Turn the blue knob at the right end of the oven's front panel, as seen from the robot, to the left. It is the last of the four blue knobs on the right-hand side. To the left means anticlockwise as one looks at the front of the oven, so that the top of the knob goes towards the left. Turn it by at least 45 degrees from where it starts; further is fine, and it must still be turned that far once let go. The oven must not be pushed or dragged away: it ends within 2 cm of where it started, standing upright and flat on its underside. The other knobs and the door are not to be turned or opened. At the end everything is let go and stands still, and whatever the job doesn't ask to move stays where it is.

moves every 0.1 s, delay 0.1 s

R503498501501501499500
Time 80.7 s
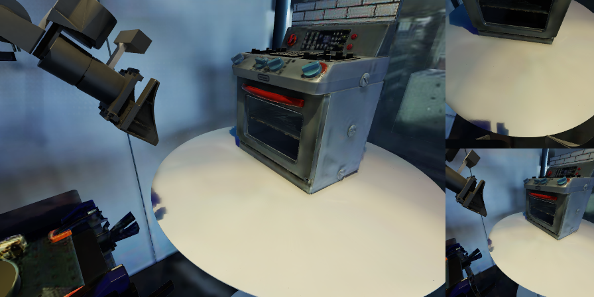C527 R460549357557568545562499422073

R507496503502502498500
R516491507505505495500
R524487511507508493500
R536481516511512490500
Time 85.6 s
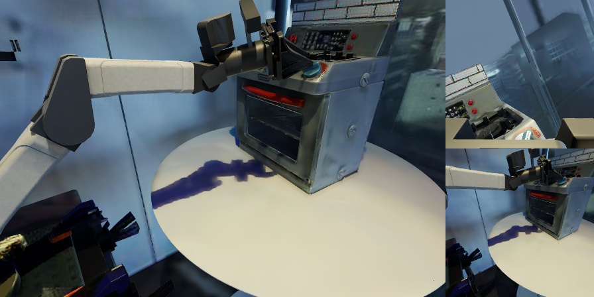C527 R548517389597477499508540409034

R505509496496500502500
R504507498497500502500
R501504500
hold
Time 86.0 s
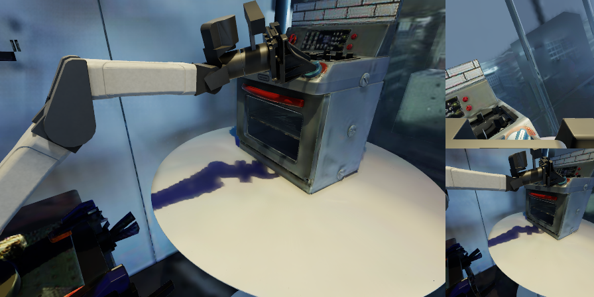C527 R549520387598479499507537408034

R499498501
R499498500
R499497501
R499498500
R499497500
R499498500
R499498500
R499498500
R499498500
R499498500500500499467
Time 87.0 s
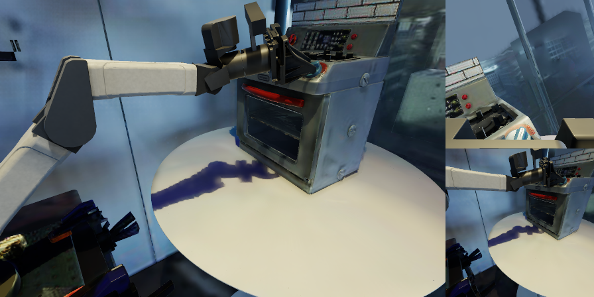C527 R549520387598480500507537407034

R499498500500500499467
R499498500500500499479
R499499501501499500490
R499499501501499500490
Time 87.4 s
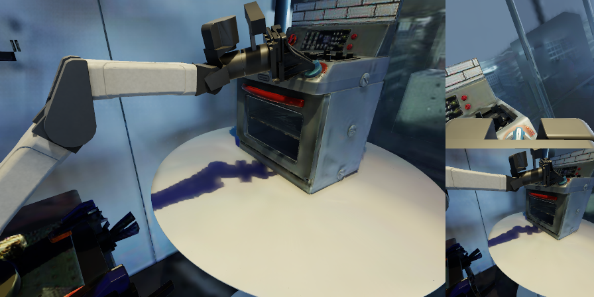C527 R550520387598480499507536407011

R499499501500499500490
R499499501498496498490
R499499502496494497490
R499499502491488495490
R499499502487484493490
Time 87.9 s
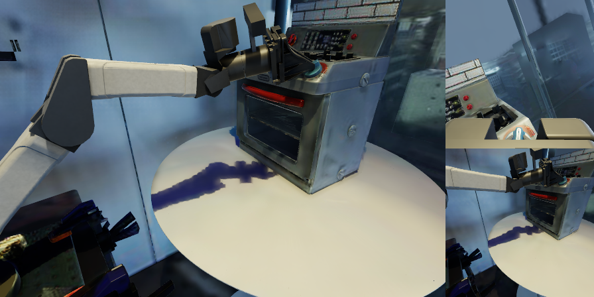C527 R549520387597477502510536407011

R499498503483480491490
R499498503482479491490
R499498503480478490490
R499499503480477489490
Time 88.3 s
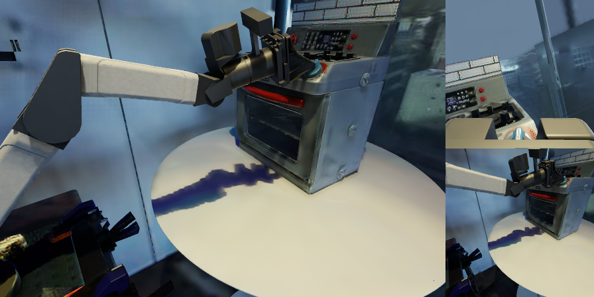C527 R549520387593471523529522407011

R499499503480477489490
R498498502480477488490
R497498502480478489490
R497499502481479489490
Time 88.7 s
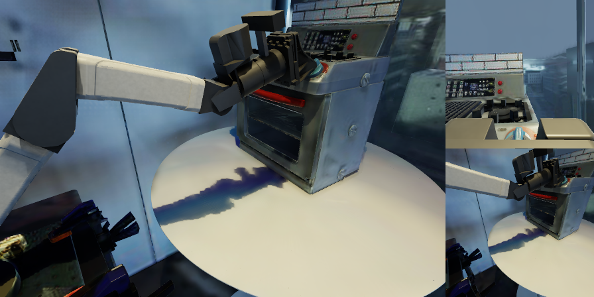C527 R550520388582469548551502414011

R498498502484482490490
R499498502487485492490
R499498501491490494490
R500498501495495496490
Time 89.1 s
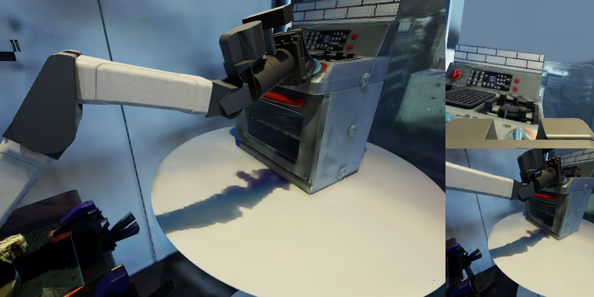C527 R549520388569471566565486425011

R500498500497497497490
R500498500498498498490
R500498500498498498490
R501498500498498499490
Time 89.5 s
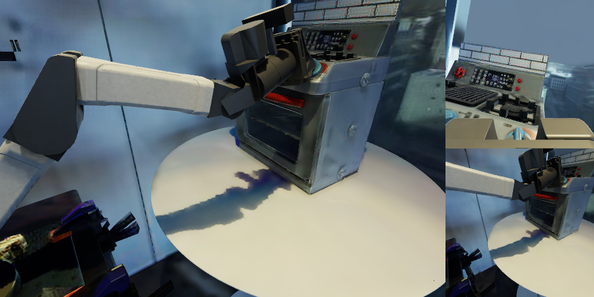C527 R549520388568471568566483427011

R501498500498498499490
R500498500
R501498500
R501498500
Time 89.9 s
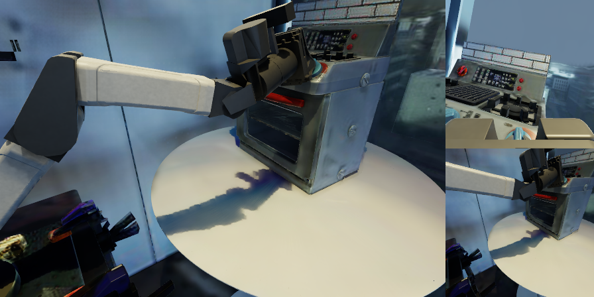C527 R549520388566472570567481429011

R501498500
R501498500
R501498500
R501498500
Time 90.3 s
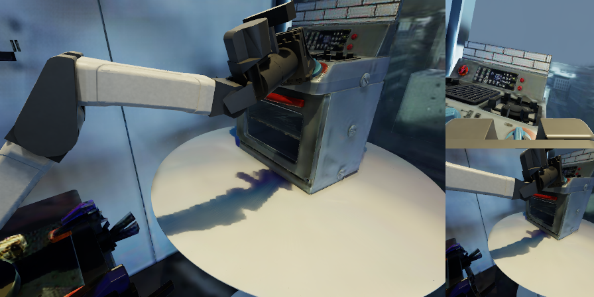C527 R549520388566473570568481429011

R501498500501501499530
R500498500501501499530
R500498500501501499528
R501502499501501500507
R501504499
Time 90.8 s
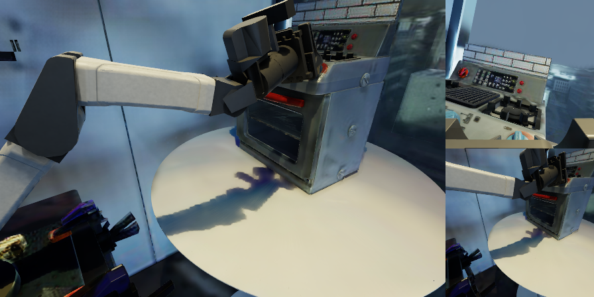C527 R549518388565471570568480429043

R502505499
R501506499
R501506499
R501506500
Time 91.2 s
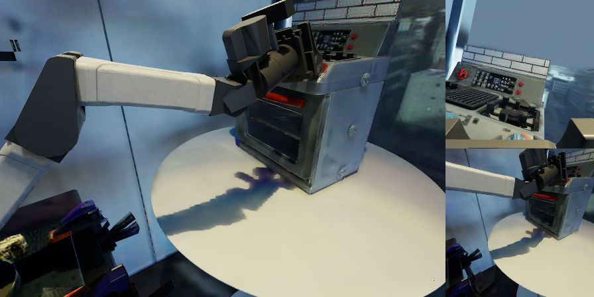C527 R549518388565470570567480429041

R498504498499500503534
R495501497498500503534
R487497490496501505522
R478489483495501505500
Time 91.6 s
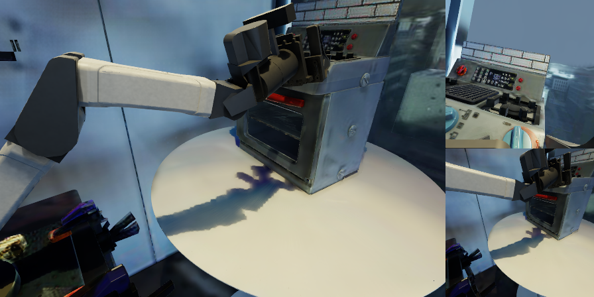C527 R549522388566473570567481428074

R467483473494501505500
R461481466494501503500
R466483465495501501500
R473488469496501500500
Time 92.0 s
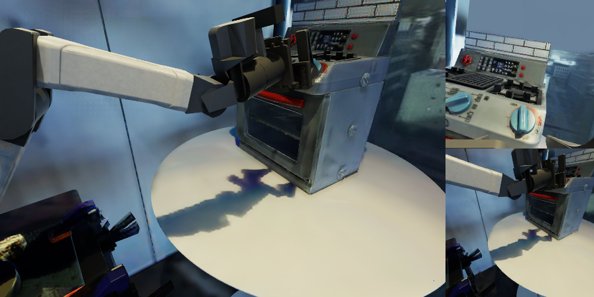C527 R541524381570482570568484428074

R484490481497500499500
R489492491497499499500
R493488497498498498500
R493487497498498498500
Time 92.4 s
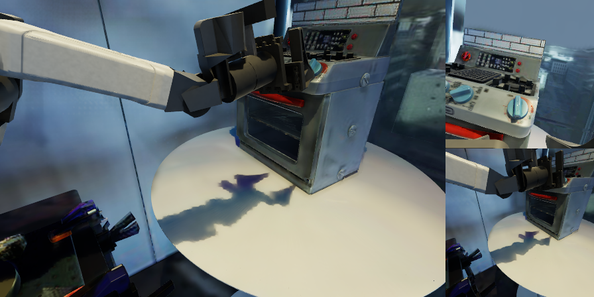C527 R537524376571485569567484427074

R493487497
R493487497
R494487496
R495487496
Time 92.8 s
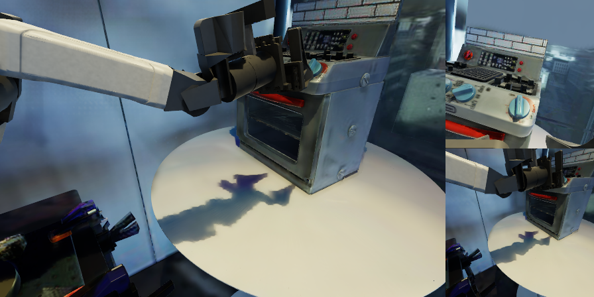C527 R536524376570486570568483428074

R497490497
R499497499
R501502501
R501504501
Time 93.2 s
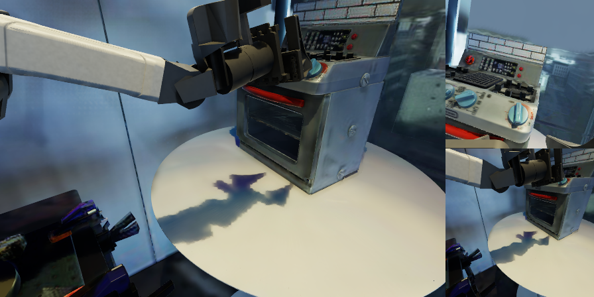C527 R535520375570484570567481429074

R501503501
R501502501
R501502501
R501502501
R501502501
R501502501
R501502501
R501502501
R501502501
R501502501
R501502501
R501502501
R501502501
hold
R501502501
R501502501
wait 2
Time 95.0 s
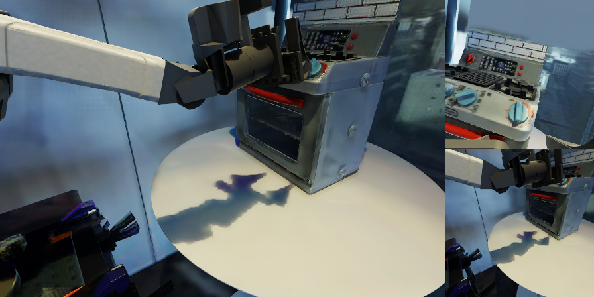C527 R535521375570485570568481429074

done
